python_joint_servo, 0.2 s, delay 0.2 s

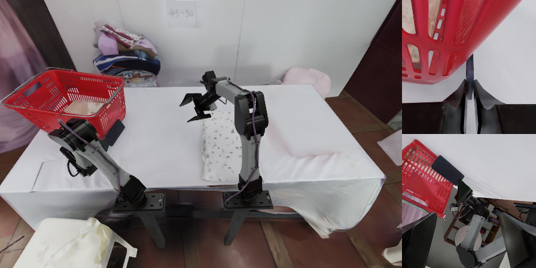R joints 19 111 95 -50 -34 82, 376 34 179, 14 65 -75, -78 -39 -48, 86. L joints 59 122 37 70 73 -4, 316 448 40, 97 -24 -8, -20 -92 32, 8. Camera -338 -4 799, 68 -4 -74, -3 -100 2
right.servo_j([0.332, 1.937, 1.660, -0.867, -0.598, 1.435])
right.gripper.move(0.086)
left.servo_j([1.037, 2.122, 0.639, 1.219, 1.277, -0.076])
left.gripper.move(0.008)

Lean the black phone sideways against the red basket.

right.gripper.move(0.087)
left.servo_j([1.038, 2.125, 0.633, 1.244, 1.278, -0.084])
left.gripper.move(0.030)
